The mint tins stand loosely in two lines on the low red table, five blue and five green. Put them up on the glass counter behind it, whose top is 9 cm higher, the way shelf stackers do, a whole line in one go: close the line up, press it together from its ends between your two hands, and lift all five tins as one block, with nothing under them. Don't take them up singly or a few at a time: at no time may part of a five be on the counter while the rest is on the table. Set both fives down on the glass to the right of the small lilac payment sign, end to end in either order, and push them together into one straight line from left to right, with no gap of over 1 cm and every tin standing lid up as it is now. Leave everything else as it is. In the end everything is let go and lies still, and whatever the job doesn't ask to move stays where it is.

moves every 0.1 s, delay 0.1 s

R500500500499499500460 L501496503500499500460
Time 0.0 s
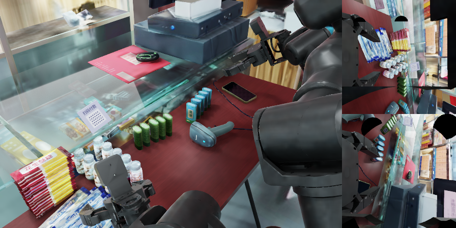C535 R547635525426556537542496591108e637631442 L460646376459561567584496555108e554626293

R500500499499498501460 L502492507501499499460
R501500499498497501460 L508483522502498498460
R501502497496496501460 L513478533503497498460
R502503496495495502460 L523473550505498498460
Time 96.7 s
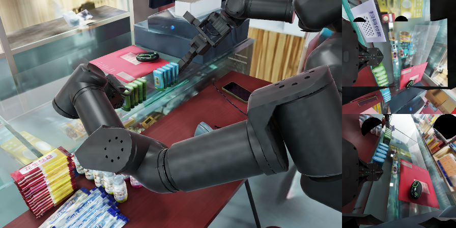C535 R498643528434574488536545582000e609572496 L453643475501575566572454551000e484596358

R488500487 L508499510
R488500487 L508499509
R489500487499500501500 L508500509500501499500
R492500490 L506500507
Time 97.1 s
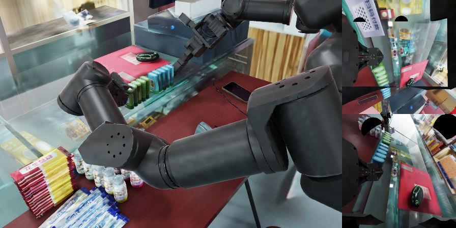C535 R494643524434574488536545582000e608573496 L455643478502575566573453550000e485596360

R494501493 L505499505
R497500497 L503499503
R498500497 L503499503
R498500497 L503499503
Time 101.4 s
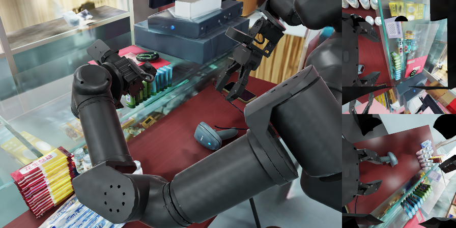C535 R542640477453587483462498593066e652565493 L471622455503575566573453550108e485605341

R524518465511480497500
R518514473508486497500
R513510480504491498500
R505504490502496499500
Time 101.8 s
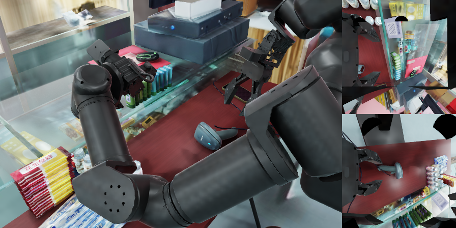C535 R550646466460590486442487580066e654565492 L471622455503575566573453550108e485605341

R503502495
hold
hold
hold
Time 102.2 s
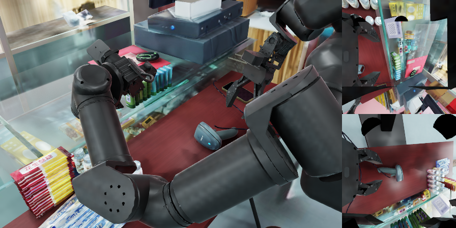C535 R551647464461591486440487579066e653566492 L471622455503575566573453550108e485605341

R497500498499503500506
R494500498499508500506
R489500497498515500505
R486500495497520500500
R484500494496522500500
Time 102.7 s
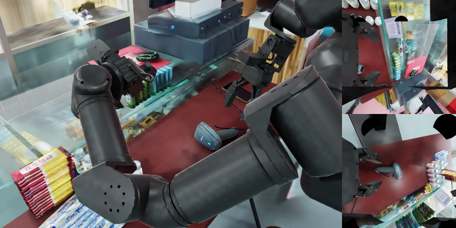C535 R548647463459591490454488588072e648568494 L471622455503575566573453550108e485605341

R483501493496524499500
R483502492496525499500
R484503491495524499500
R485504491495524499500
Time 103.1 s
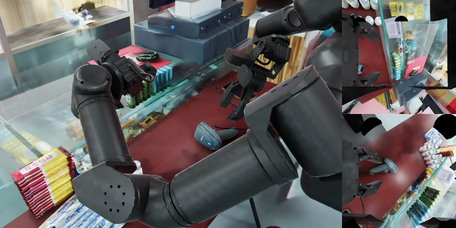C535 R541646461457590502489493599072e637575496 L471622455503575566573453550108e485605341

R485504491495524499500
R486505489495524499500e478526495
R486505490496525499500e477527493
R485504488495525499500
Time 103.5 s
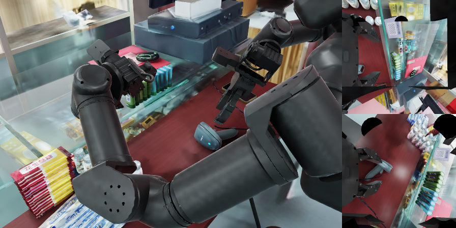C535 R534647459460591513526498596072e628583495 L471622455503575566573453550108e485605341

R485504488495524499500
R485505489495523499500
R485507489495523499500
R486517495496516499500e478509493
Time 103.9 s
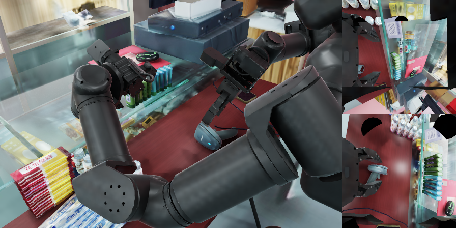C535 R528648456467592521559503580072e618592491 L471622455503575566573453550108e485605341

R488526499498508499500e486504496
R491527506500504499500
R492525504
R495522505
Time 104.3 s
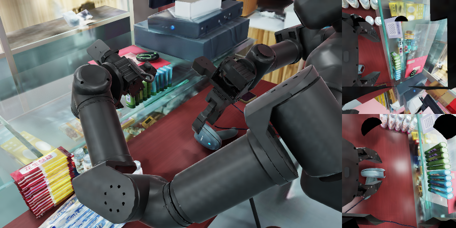C535 R522656456469593522568506573072e612595489 L471622455503575566573453550108e485605341

R497520504
R499512502e497496502
R501505500e497494503
R500500501501500500465
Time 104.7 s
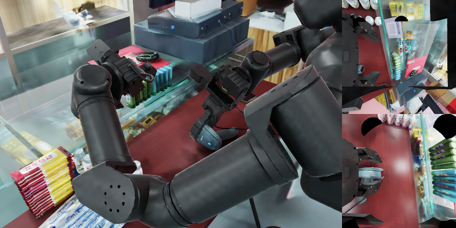C535 R521662457470593522569505573072e611596488 L471622455503575566573453550108e485605341

R501500501500500500465
R501500500500500500473
R501500501500500500490
R500500501500500500495
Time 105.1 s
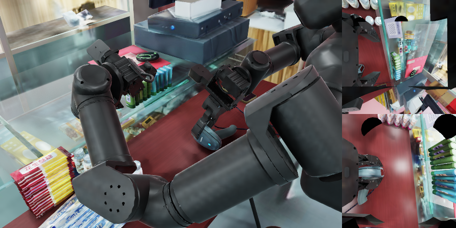C535 R521662457470593522568505573043e611595489 L471622455503575566573453550108e485605341

R500500501500500500495
R500500500500500500495
R500500500500500500505
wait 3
R500500501499500499500
R499501501499500498500
R498500502499500497500
R498500500498500496500e490489503
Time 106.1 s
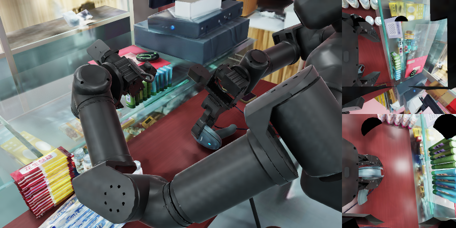C535 R521663457471594521569505573043e610594489 L471622455503575566573453550108e485605341

R498500500498500497500e490487504
R497500501499500497500
R497500500498500497500
R497499499498499497500
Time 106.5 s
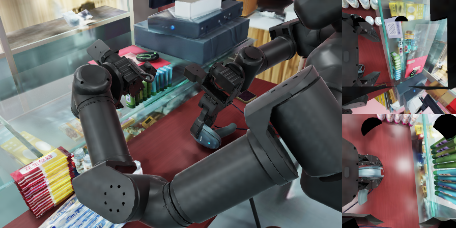C535 R521663458476595519569503572043e607591490 L471622455503575566573453550108e485605341

R498499500498499497500
R497499500498500498500e491486504
R497499500498500498500e490484504
R497498502499500497500
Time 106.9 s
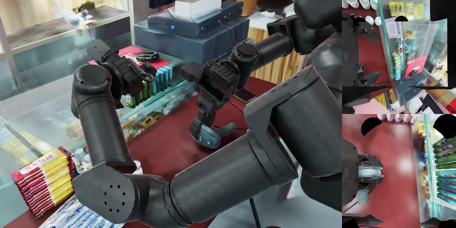C535 R520663458481597515569503572043e604588490 L471622455503575566573453550108e485605341

R497500500499500497500
R497501499499500497500
R498501499498499497500e490488501
R498500500498499497500e490486502
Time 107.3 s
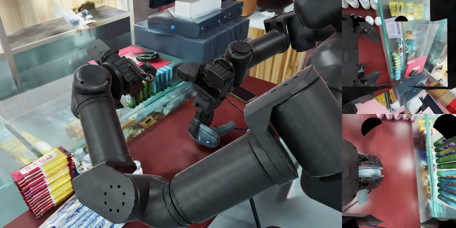C535 R520664458484598513569501572043e601585491 L471622455503575566573453550108e485605341

R498499503499500497500
R497501500498500497500
R497501499498500497500
R497501499498500497500e490489500
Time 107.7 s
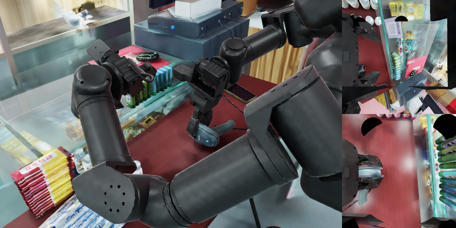C535 R519664459489599511569500572043e598582491 L471622455503575566573453550108e485605341

R498501499498500497500e490487500
R498501501499499497500
R498501500499499497500
R498501500498500497500
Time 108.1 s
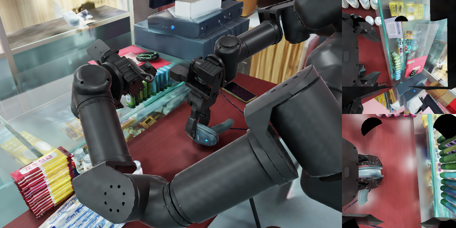C535 R519664459493599509569499573043e595579491 L471622455503575566573453550108e485605341

hold
Re497494500
R500501498e497495500
R500501498
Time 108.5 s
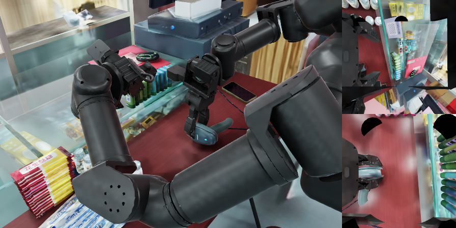C535 R518664459495600507569498572043e594577491 L471622455503575566573453550108e485605341

R501501498
R501501498
R501501498
R501501498
R500501498502500502500
R500501498503500504500
R501501499503500504500
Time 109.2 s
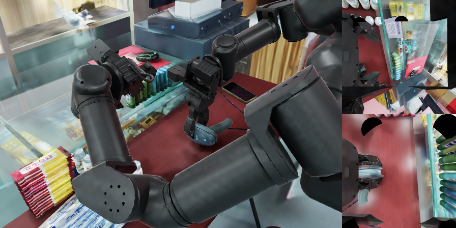C535 R518664459493599509569498572042e594577491 L471622455503575566573453550108e485605341

R502501501503500504500
R502501501502500502500e502494502
R503501501e499494501
R502501501501500499514
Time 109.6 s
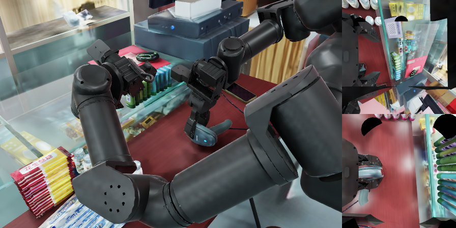C535 R517664458488598512569500572042e595577491 L471622455503575566573453550108e485605341

R502501501500500499506
hold
hold
R500499502
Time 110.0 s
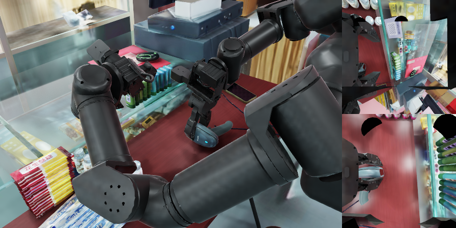C535 R518665458489599512569499573049e595577491 L471622455503575566573453550108e485605341

hold
R500500501500500500520
R500500500500500500520
R500500500500500500515
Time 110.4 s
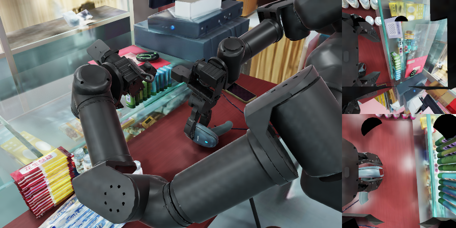C535 R518664459489599512569499573058e595576491 L471622455503575566573453550108e485605341

R500500500500500500506
hold
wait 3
R501490499
R502480498
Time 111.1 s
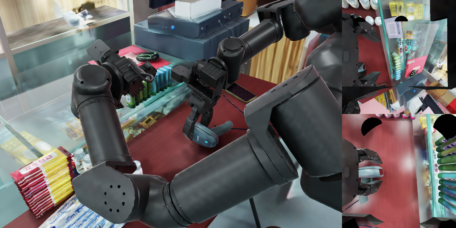C535 R518664458489599512569499572068e595576491 L471622455503575566573453550108e485605341

R502467497
R503460497
R502455507
R502453516e512468508
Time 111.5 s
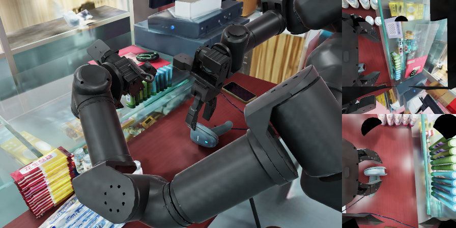C535 R521649458490599512569498573068e598569494 L471622455503575566573453550108e485605341

R502454524501500502540e515466508
R502455527502500502540
R503468521501500501531
R500477515500500501514
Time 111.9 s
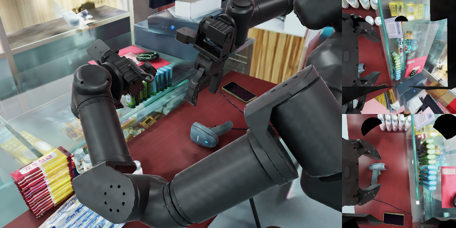C535 R522634466489599512569499573100e603560496 L471622455503575566573453550108e485605341

R500489507
R499496503e500493500
Re499494500
hold
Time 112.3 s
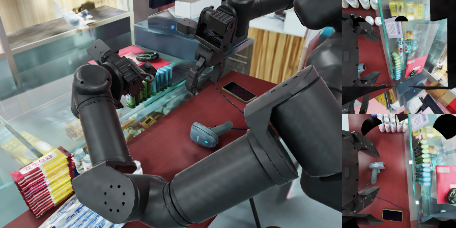C535 R522630469488599512569499572109e605557497 L471622455503575566573453550108e485605341

hold
hold
hold
hold
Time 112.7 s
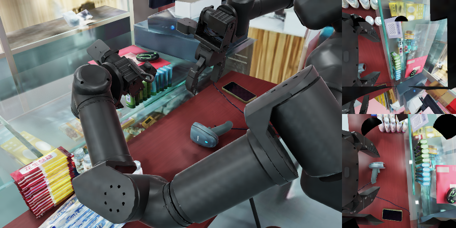C535 R522630469488599512569499573109e605556497 L471622455503575566573453550108e485605341

hold
hold
hold
hold
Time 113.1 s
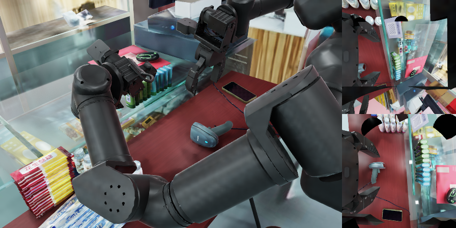C535 R522630469488599512569499573109e605556497 L471622455503575566573453550108e485605341

hold
hold
hold
hold
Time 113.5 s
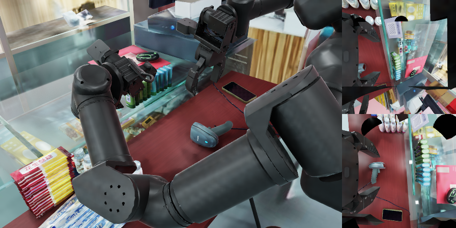C535 R522630469488599512569499573109e605556497 L471622455503575566573453550108e485605341

done
